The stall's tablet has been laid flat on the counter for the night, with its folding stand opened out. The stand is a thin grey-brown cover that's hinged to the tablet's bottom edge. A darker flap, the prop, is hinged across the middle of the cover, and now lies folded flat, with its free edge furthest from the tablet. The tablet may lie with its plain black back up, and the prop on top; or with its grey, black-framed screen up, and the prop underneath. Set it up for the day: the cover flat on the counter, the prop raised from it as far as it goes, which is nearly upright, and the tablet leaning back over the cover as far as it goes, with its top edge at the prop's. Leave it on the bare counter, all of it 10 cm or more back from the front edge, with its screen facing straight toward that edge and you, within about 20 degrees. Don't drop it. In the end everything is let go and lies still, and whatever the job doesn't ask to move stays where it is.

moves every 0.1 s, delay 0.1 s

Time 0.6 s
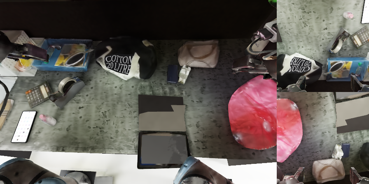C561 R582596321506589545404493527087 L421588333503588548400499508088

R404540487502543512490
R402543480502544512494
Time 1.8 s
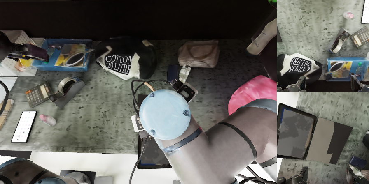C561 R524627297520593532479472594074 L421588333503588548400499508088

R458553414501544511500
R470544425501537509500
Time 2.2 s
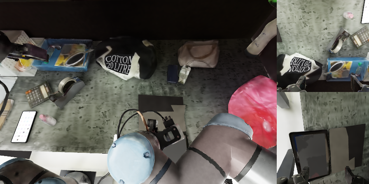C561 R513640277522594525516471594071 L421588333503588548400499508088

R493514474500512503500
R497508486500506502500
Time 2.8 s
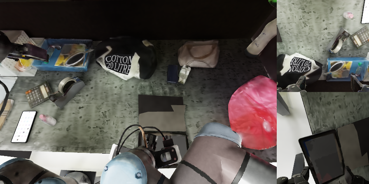C561 R511644269522595523530471591071 L421588333503588548400499508088

hold
hold
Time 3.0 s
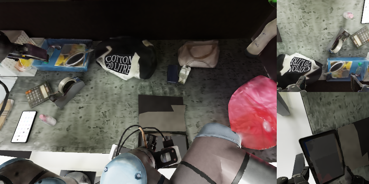C561 R511645269522595523530471591071 L421588333503588548400499508088

hold
R501506496505500498500
R502512491509500496500
R504523483519501492500
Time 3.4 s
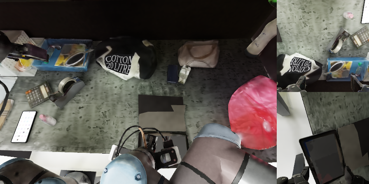C561 R511645268522595524530470591071 L421588333503588548400499508088

R505533475526501489500
R507541471532501487494
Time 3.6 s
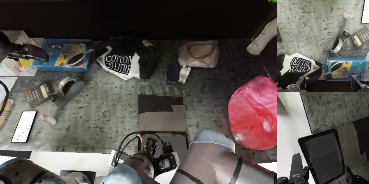C561 R511647266525592529530464589071 L421588333503588548400499508088

R508546468536501486494
R509549469539500485493
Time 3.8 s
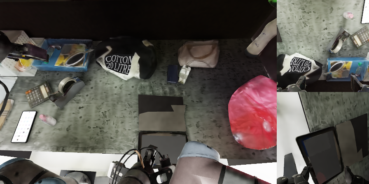C561 R512652263530587540528452583071 L421588333503588548400499508088

R510551471540500485490
R511553474540500485493
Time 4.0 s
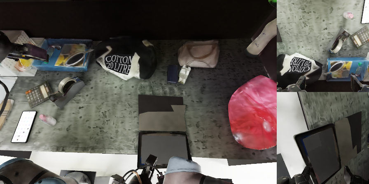C561 R513658259536577552525438574066 L421588333503588548400499508088

R512554477540500485500
R513556482540499485495
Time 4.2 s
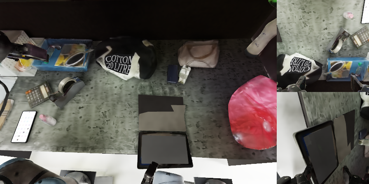C561 R514665256541565564520425563063 L421588333503588548400499508088

R514557486540499485500
R513554492538499486500
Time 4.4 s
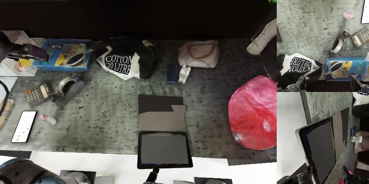C561 R516672253546550573515414549061 L421588333503588548400499508088

R513551497536499487500
R512543501530499489500
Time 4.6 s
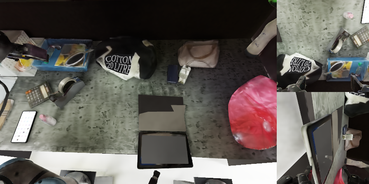C561 R518678252548535580510407535060 L421588333503588548400499508088

R510535503525499491500
R507524503516499494500
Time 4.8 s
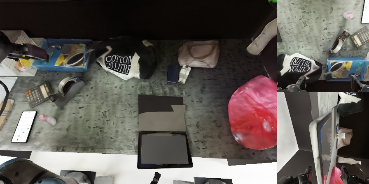C561 R520684252550521584505403522059 L421588333503588548400499508088

R504515503510499496500
R501508502505499498500
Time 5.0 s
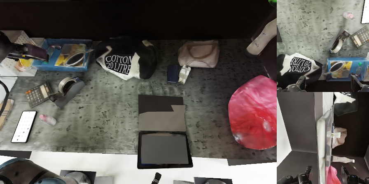C561 R521687252550513586502401514059 L421588333503588548400499508088

R500504501
hold
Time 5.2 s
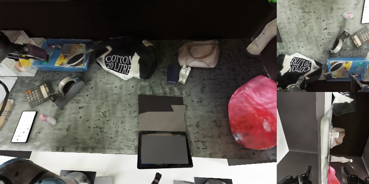C561 R521689252550510586501401511059 L421588333503588548400499508088

hold
hold
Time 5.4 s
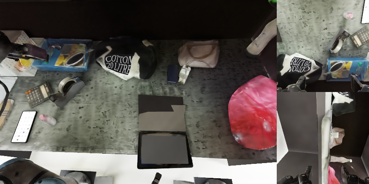C561 R521689252550510586501401511059 L421588333503588548400499508088

hold
hold
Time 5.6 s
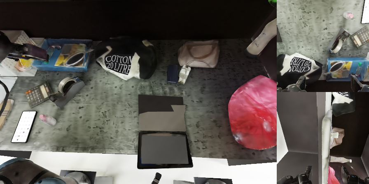C561 R521689253550509586500401511059 L421588333503588548400499508088

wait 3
R506501513502500500500
R513502525504500500500
R520503537506501500500
R525503544507501499500
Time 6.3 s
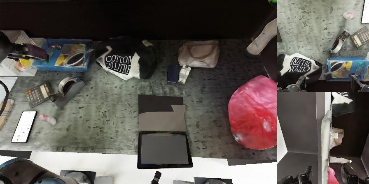C561 R522689255549508587501400509059 L421588333503588548400499508088

R524502540506501499486
R521501535504500499486
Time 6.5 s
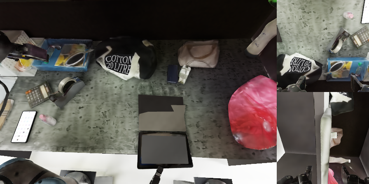C561 R525689260550506587500400506059 L421588333503588548400499508088

R515499524504500500460
R510497515503500500460
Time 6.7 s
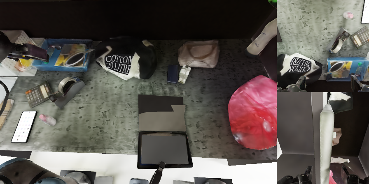C561 R527690265550504587500400504057 L421588333503588548400499508088

R506494508502500500460
R504493504501500500460
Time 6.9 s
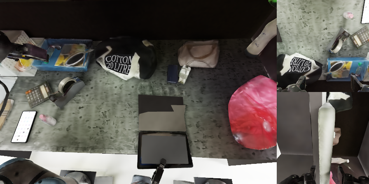C561 R528689267550503587500400503042 L421588333503588548400499508088

R503491502499500500461
R502489501498500500477
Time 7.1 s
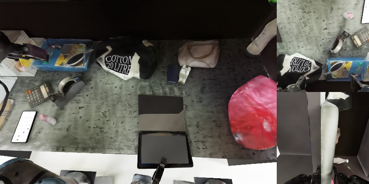C561 R529689267550502587500400502020 L421588333503588548400499508088

R501481501495501500482
R500474500492501500484
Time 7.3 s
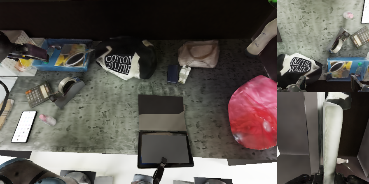C561 R529687267550503587500400503016 L421588333503588548400499508088

R499464500489503500484
R498458500487504501484
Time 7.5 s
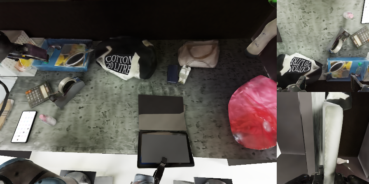C561 R529684268550505586500400506016 L421588333503588548400499508088

R497458500487505501490
R497460500487506501490
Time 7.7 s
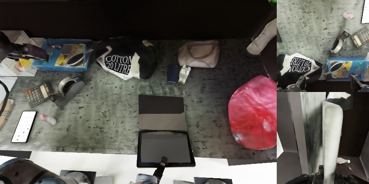C561 R528680268551510585500401511016 L421588333503588548400499508088

R498471500491504501490
R499481500494503500490
